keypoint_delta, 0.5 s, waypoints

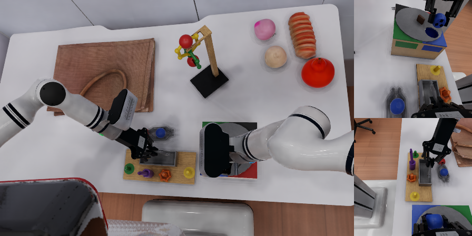R -62 708 87, -47 88 1, 2 0 100, 33. L -243 762 116, 47 83 -29, -8 -29 -95, 7. Camera 831, -21 94 26, 98 22 0

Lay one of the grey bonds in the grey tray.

R502520496501500534500500467 L500524493502495495501494481
